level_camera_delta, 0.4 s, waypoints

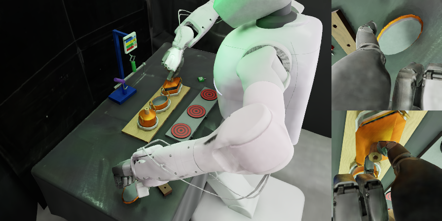R 18 769 1077, -14 98 17, 72 -2 69, 17, tips -42 -83 196, -40 -108 195, -24 -79 95, -4 -82 90, 15 -87 80. L -132 801 468, -12 97 -23, -89 0 46, 92, tips -60 47 196, -60 156 196, -25 78 98, -4 80 93, 15 85 83. Camera 870, -1 68 73, 100 2 0

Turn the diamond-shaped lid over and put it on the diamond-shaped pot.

R500505501500500500483i500500500r500500500 L500500500500500500502t500500500i500500500m500500500r500500500
